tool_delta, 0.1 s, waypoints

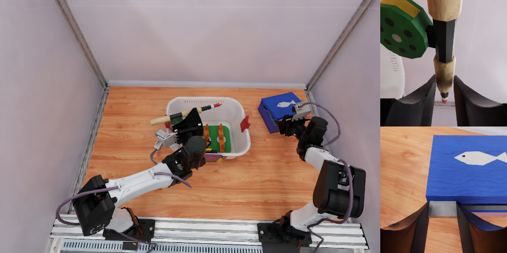R 410 854 528, -24 34 91, 97 -1 26, 36. L 3 658 443, -23 3 97, -2 -100 2, 23. Camera 970, -1 86 51, 100 1 0

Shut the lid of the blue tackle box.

R450499505499488502494 L500500500500500499477
